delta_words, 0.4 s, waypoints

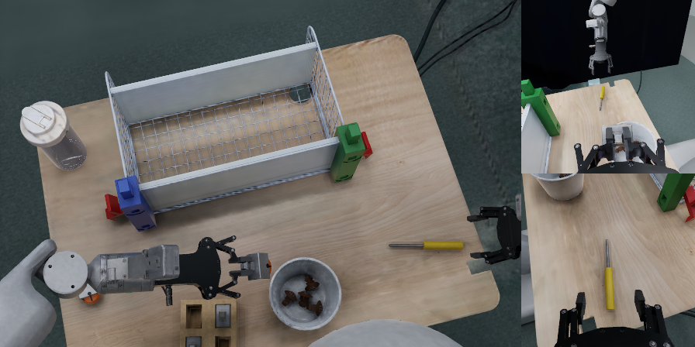R 389 1122 252, -78 63 1, 1 0 100, 59. L -26 968 171, 96 24 10, 9 6 -99, 12. Camera 1217, 0 95 31, 100 0 0

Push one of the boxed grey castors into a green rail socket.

R right 1 tipaway 0 open 1 L right 2 up 8 away 4 ccw 1 tipright 2 close 12
